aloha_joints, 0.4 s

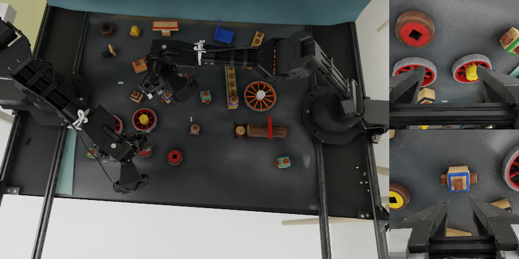R joints -3 47 -43 0 86 -139, 33 95 84, 1 0 -100, -71 70 0, 24. L joints -35 12 20 5 77 35, -158 199 80, 25 22 -94, -34 93 12, 64. Camera -307 -14 811, 27 1 -96, 7 -100 1
[-0.607, 0.218, 0.346, 0.094, 1.339, 0.603, 0.99, -0.057, 0.814, -0.744, -0.007, 1.494, -2.421, 0.37]

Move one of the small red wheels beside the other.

[-0.506, 0.122, 0.383, 0.025, 1.157, 0.094, 1.00, -0.057, 0.814, -0.744, -0.007, 1.494, -2.421, 0.37]
